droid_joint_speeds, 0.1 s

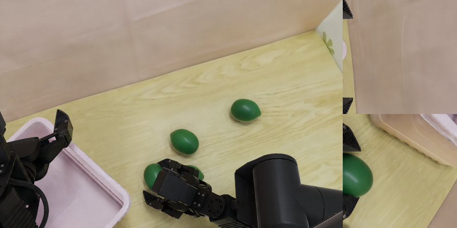R joints -4 -30 52 -128 -34 57 -30, 318 33 22, 56 42 -72, 68 -72 11, 63. L joints -1 19 7 -141 53 80 27, 480 213 208, 82 -14 -56, -16 -99 2, 108. Camera 164 54 825, 33 -13 -93, -38 -93 0

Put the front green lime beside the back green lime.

[0.09, 0.15, -0.20, -0.27, -0.21, 0.38, -0.32, 0.63, 0.00, 0.00, 0.00, 0.00, 0.00, 0.00, 0.00, 0.00]
